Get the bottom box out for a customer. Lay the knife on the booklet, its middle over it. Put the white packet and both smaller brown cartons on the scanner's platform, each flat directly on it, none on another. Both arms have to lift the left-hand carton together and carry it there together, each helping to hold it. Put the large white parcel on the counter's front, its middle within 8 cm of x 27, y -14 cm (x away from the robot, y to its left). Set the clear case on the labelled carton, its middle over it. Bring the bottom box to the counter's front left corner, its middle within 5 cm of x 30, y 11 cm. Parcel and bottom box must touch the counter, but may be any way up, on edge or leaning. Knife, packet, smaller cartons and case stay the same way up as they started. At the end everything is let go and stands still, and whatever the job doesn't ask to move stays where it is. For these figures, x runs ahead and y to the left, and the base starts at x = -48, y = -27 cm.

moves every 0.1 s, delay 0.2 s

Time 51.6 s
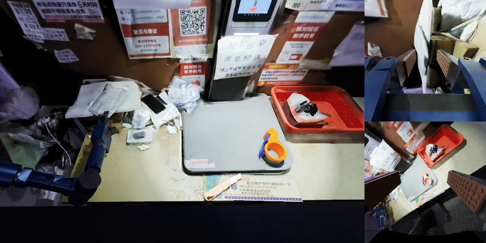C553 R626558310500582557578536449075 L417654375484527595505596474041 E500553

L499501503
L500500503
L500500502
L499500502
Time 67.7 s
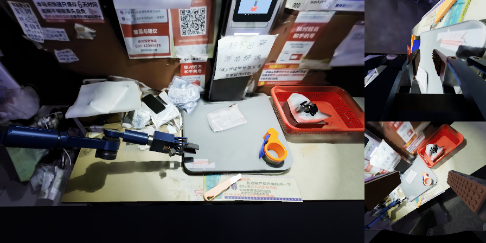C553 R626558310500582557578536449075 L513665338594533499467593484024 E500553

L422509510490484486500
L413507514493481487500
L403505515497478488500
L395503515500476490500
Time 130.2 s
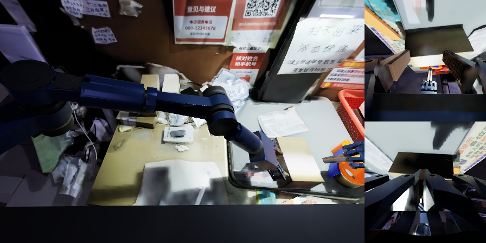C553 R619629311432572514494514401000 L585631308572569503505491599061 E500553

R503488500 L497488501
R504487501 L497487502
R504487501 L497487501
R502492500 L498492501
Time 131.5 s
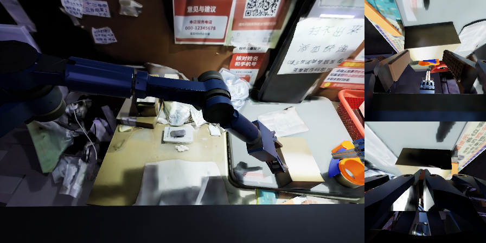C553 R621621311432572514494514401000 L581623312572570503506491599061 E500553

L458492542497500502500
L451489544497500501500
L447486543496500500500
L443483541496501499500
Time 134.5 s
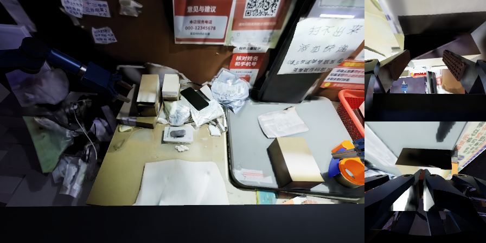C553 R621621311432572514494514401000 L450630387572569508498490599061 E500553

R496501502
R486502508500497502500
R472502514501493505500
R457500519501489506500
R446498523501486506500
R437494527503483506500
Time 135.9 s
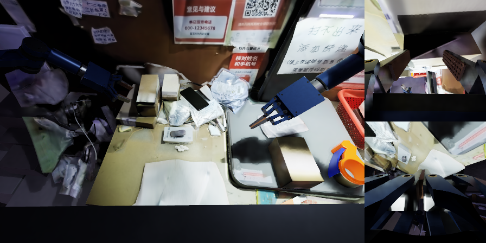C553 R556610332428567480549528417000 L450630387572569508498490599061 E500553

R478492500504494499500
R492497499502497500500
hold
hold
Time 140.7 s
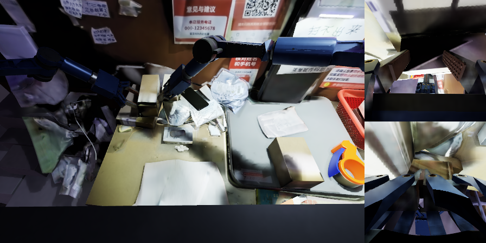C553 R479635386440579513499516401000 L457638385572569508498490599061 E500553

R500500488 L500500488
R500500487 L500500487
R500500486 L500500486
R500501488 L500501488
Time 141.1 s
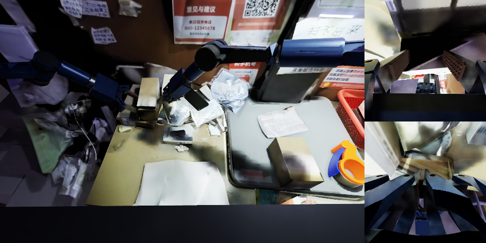C553 R479635381440579513499516401000 L457638379572569508498490600061 E500553

R503500494 L495501494
R507500498 L491500498
R505500500 L494500500
R502500501 L498500501
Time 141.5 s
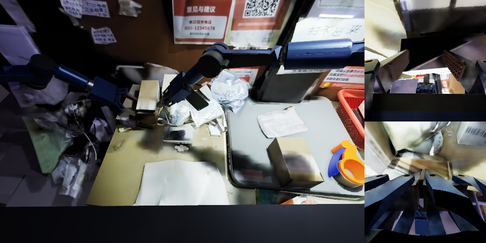C553 R479635376440579513500516401000 L456637375572569508499490599061 E500553

R501501501 L499500501
R501500502 L499500502
R501500507 L499500507
R500500512 L500501512
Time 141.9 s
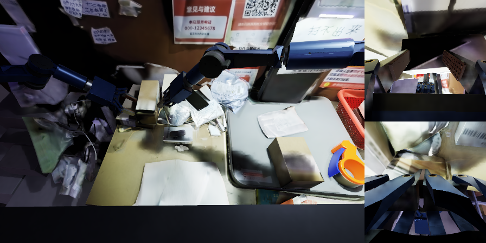C553 R479635376440579513500516401000 L455637375572569508499490600061 E500553

R499500513 L501501514
R499500510 L501500510
R500500510 L501500510
R500500512 L500500512
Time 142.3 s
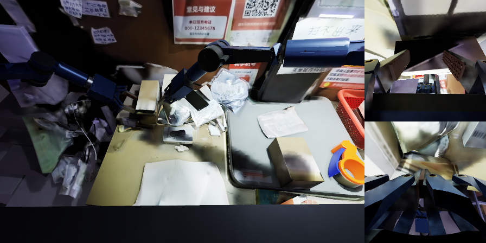C553 R480635381440579513500516401000 L455638380572569508499490600061 E500553

R499500513 L500500514
R499500510 L501500510
R500500505 L502500504
R500501502 L501500502
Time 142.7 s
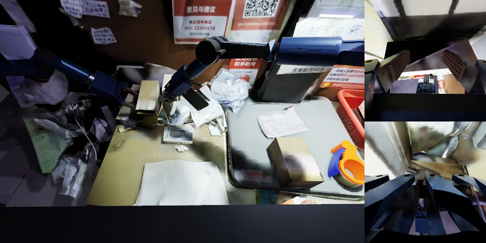C553 R480635386440579513500516401000 L455638385572569508499490600061 E500553

R499501501 L501500502
L502500501
R498500500 L504500500
R498500500 L506500500
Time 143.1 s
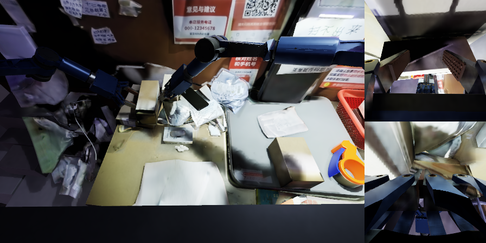C553 R480635387440579513500516401000 L455638386572569508499490600061 E500553

R497500499 L507500500
R497500500 L507500500
R498494500 L504494500
R500488499 L501488499
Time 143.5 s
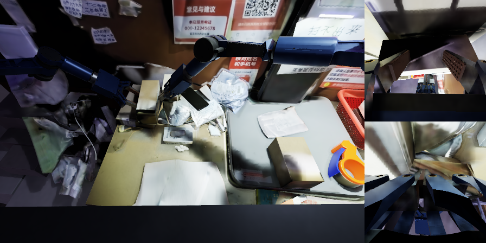C553 R479635387440579513500516401000 L457638386572569507499490600061 E500553

R500486500 L500486500
R499489501 L500489501
R500489501 L500489500
R500487500 L501487500
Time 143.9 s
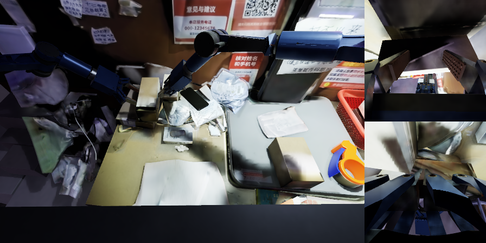C553 R479631388440579513499516401000 L457633387572569508498490599061 E500553

R500486500 L501486500
R499489500 L500489500
R499495500 L500495501
hold
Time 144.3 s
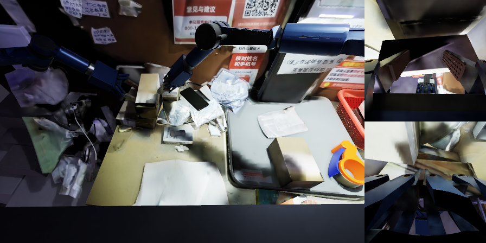C553 R479626388440579513499516401000 L457628387572569508498490599061 E500553

hold
hold
R500500494 L500500494
R500500488 L500501488
R500501486 L500500486
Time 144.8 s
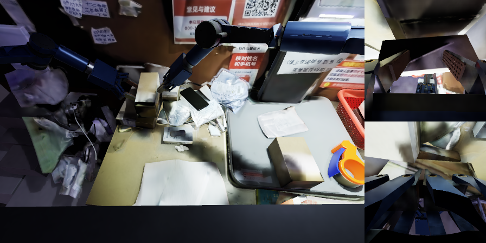C553 R479625387440579513499516401000 L457627386572569508498490599061 E500553

R500500487 L500500486
R500500491 L499500491
R501500491 L499500491
R500500488 L500500488
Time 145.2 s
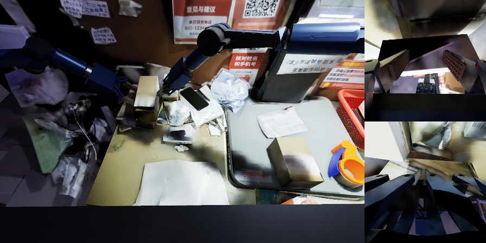C553 R479625382440579513499516401000 L457627380572569508498490600061 E500553

R500501487 L500500486
R500501486 L500500486
R500500491 L500500491
R501500491 L501500491
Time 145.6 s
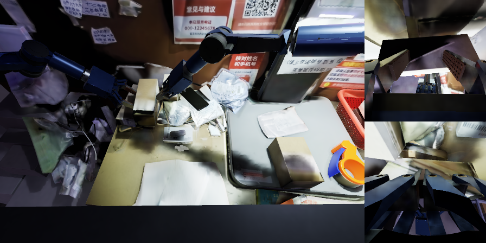C553 R479625377440579513499516401000 L457627375572569508499490600061 E500553

R502500488 L502500488
R503500487 L502500487
R503500486 L502501487
R502500486 L502501486
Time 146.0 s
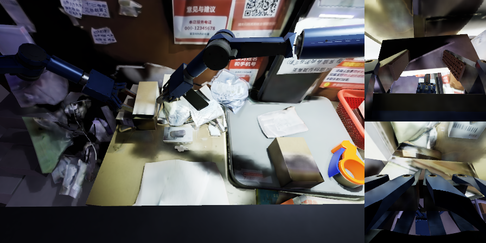C553 R480625372440579513499516401000 L458627370572569508499490599061 E500553

R501500493 L501500492
R504500494 L503500493
R507500490 L507500490
R508501489 L508500489
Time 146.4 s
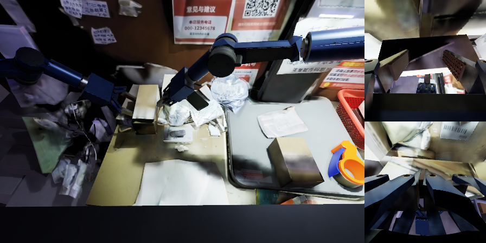C553 R480625368440579513499516401000 L459627366572569508499490600061 E500553

R508501489 L508500489
R507500491 L506500491
R508500494 L508500493
R511500494 L511500493
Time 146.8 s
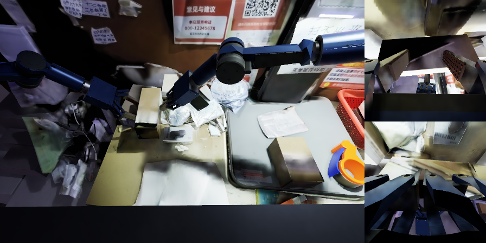C553 R484625363440579513499516401000 L462627361572569508499490599061 E500553

R512500493 L512500493
R512500493 L512500493
R512500494 L512500493
R507500497 L507500496
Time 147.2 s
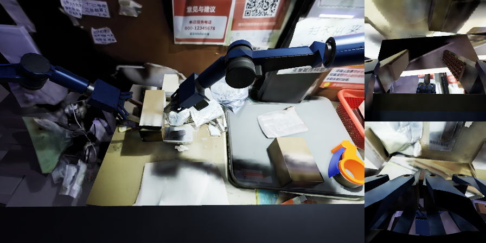C553 R489625360440579513499516401000 L467627358572569508499490600061 E500553

R507500497 L508500497
R511500496 L512500496
R514500496 L513499495
R513500495 L513499495
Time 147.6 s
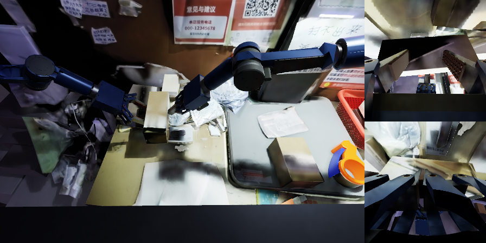C553 R493625358440579513499516401000 L471627356572569508499490600061 E500553

R513500496 L513500495
R513500496 L513500495
R513501495 L513500495
R513501496 L513500495
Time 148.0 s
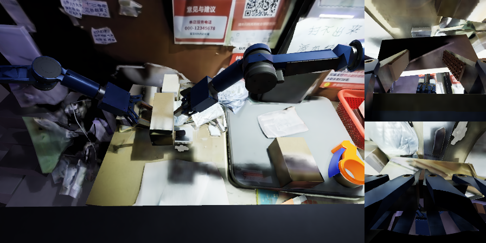C553 R498625356440579513499516401000 L476627354572569508499490600061 E500553

R513500496 L514500495
R513500496 L514500495
R513500495 L513500495
R513500495 L513500495500501500500
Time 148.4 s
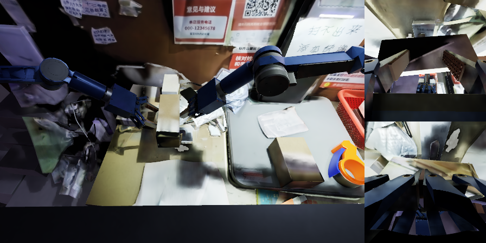C553 R504625354440579513499516401000 L482627352572569508499490600061 E500553

R513500496 L514500495
R512500496500501500500 L513500496
R513500496 L513499496
R513500495 L513499495
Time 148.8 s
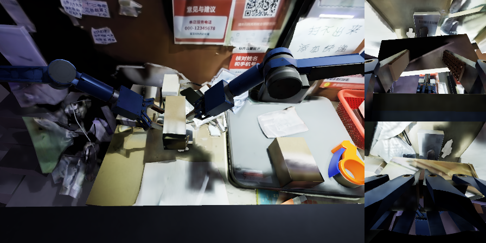C553 R509625352440579513499516401000 L488627350572569507499490600061 E500553

R513500495 L514500495
R513500496 L514500495
R513500496 L513500495
R513500496 L513500496
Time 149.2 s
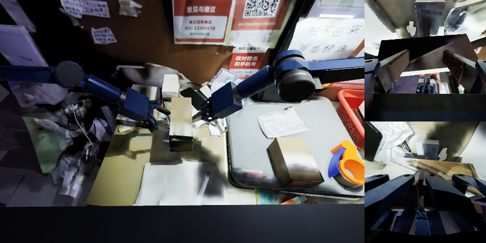C553 R515625350440579514498516401000 L493627348572569507499490600061 E500553

R513501496 L513500495
R513501495 L513500495
R513500495 L513500495
R513500496 L514500495
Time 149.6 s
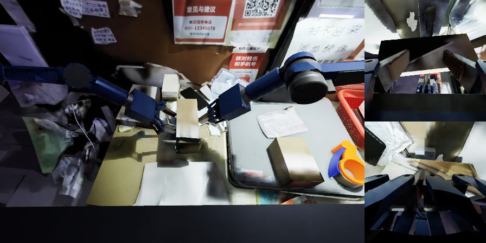C553 R520625348440579514498516401000 L498627347572569507499490600061 E500553

R513500496 L514500495
R513500496 L513499495
R513500496 L513499495
R513500496 L513500495
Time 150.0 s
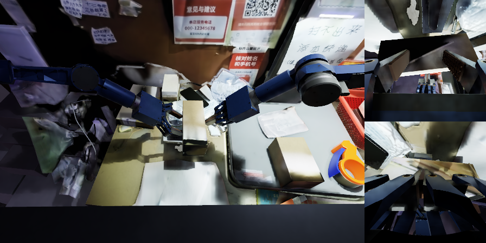C553 R526625346440579514498516401000 L504627344572569507499490600061 E500553

R513500495 L513500495
R513500496 L514500495
R513500496 L514500495
R513500496 L513500496
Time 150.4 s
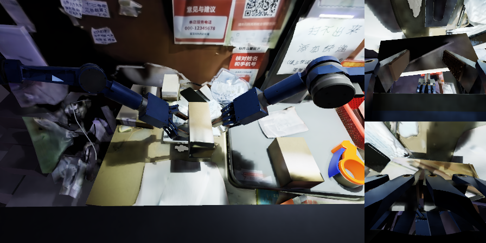C553 R532625344440579514498516401000 L510627342572569507499491600061 E500553

R513500496 L513500496501501500500
R513500496 L514500495
R513500496 L513500495
R513501495 L513499495
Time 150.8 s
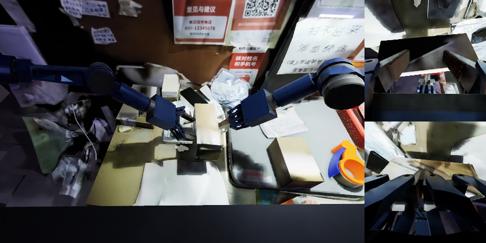C553 R538625342440579514498516401000 L516627340572569507500490599061 E500553

R513500496 L513499495
R513500496 L514500495
R513500496 L514500495
R513500496 L513500495
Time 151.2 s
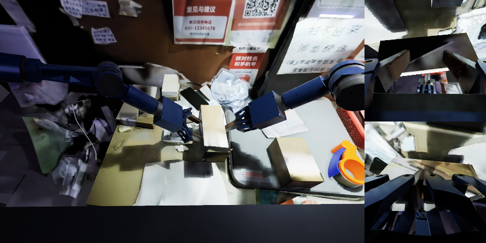C553 R539628339440579513499516401000 L517630337572569507500490599061 E500553

R513500495 L513500495
R513500495 L513500495
R513500496 L513500495
R513500496 L513500495
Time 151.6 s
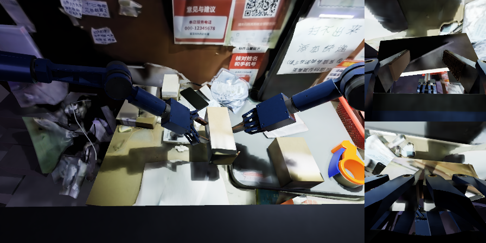C553 R545628336440579513499516401000 L523630335572569507500490599061 E500553

R513500496500501500500 L514500495
R514500496 L514500495
R514501496 L513500494
R513501496 L513500495
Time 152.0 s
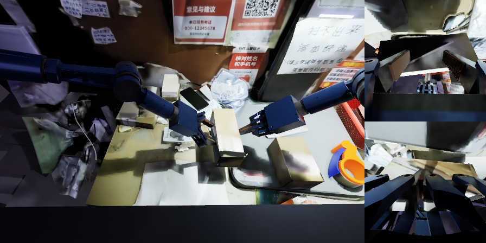C553 R551628334440579514498516401000 L529630333572569507500490599061 E500553

R513500496 L513500495
R513501496 L513501495
R513502496 L513501495
R513502496 L513502495
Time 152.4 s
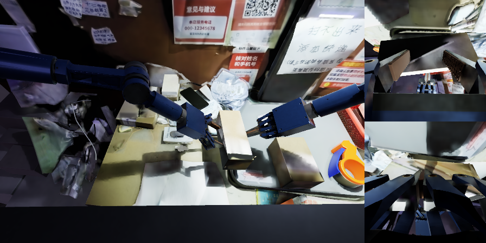C553 R556628332440579514498516401000 L534630331572569507500490600061 E500553

R513502496 L513502495
R512502496 L512502495500501500500
R512504497 L511503496
R511505497 L511505496
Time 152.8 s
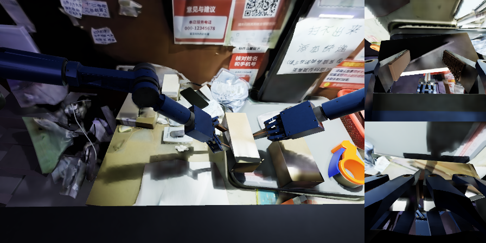C553 R562629330440579514498516401000 L540631329572569507500490600061 E500553

R509505497 L510505495
R508505497 L508505496
R508505497 L508505497
R507504497 L507504497
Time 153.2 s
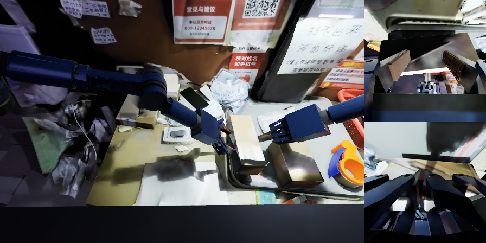C553 R570631332440579514498516401000 L548633330572569506500491600061 E500553

R506503498 L506503497
R504502499 L504502499
R504503499 L504502499
R504503499 L504503499
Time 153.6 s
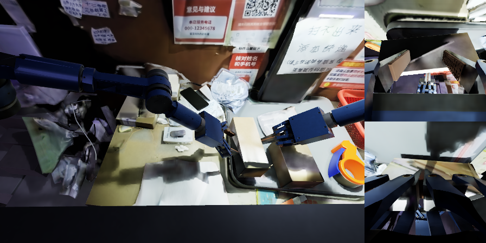C553 R573632331440579514498516401000 L551634329572569506501491600061 E500553

R504503499 L504503498
R504503499 L504503498
R503503498 L503502499
R503503499 L503502499
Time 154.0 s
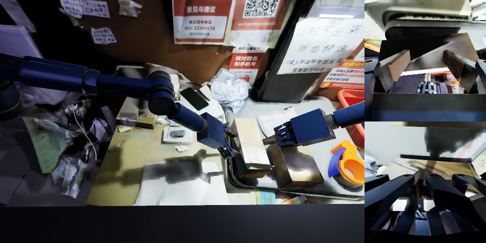C553 R574633330440579514498516401000 L552635328572569506501491600061 E500553

R503502499 L503502499
R502502499 L503502499
R502502499 L502502499
R502501499 L502502499
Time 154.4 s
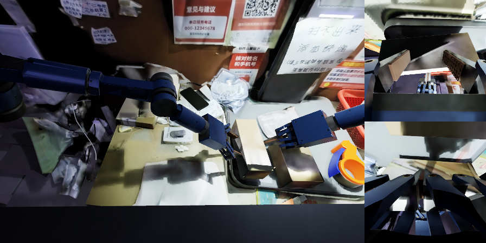C553 R575634330440579514498516401000 L553636328572569506501491600061 E500553

R502501500 L502501499
R502502500 L502501499
R502502499 L502502500
R502502499 L502501500
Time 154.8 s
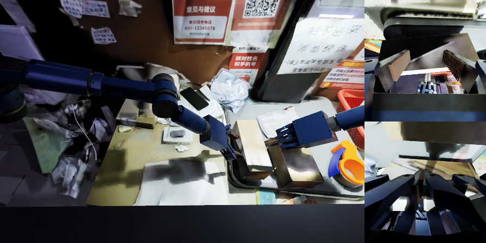C553 R576635329440579514498516401000 L554637328572569506500491600061 E500553

R502502499 L502501499
R502501499 L502502499
R502501500 L502501499
R502502500 L502501499
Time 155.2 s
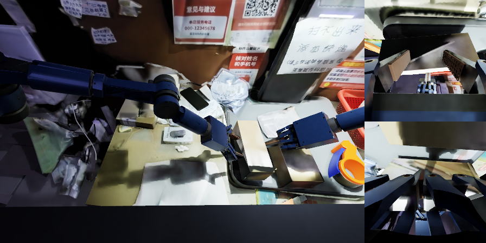C553 R577636329440579514498516401000 L555638327572569506501491600061 E500553

R502502499 L502502500
hold
hold
hold
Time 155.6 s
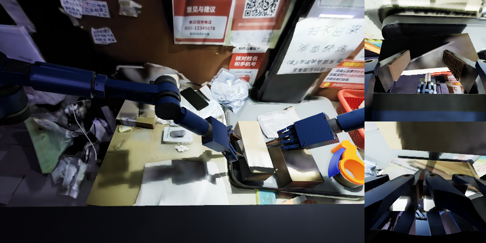C553 R578636329440579514498516401000 L556638327572569506501491600061 E500553

hold
R500503500 L500503500
R500507500 L500506500
R500508500 L500508500
R500508499 L500508499
R503505499 L497505499
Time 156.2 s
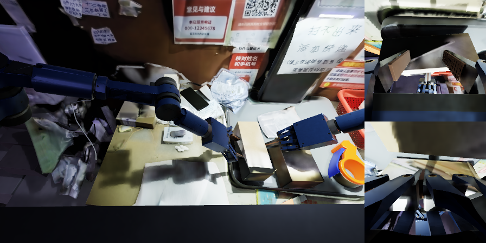C553 R578638329440579514498516401000 L556640327572569506501490600061 E500553

R506502499 L493502500
R506500500 L494500501
R504499500 L497500501
R503499500 L498499500
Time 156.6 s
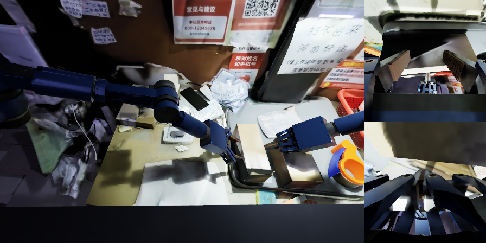C553 R578639328440579514499516401000 L555641327572569506501490600061 E500553

R502498501 L498498500
R502493500 L497493501
R503488500 L497488501
R504486501 L497487501
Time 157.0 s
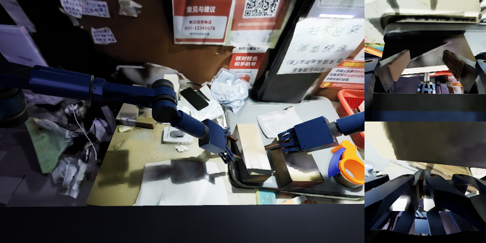C553 R579639328440579513499515401000 L554641327572569506501490599061 E500553

R504487501 L496488500
R504487501 L496487501
R503487501 L497487501
R503487501 L497487501
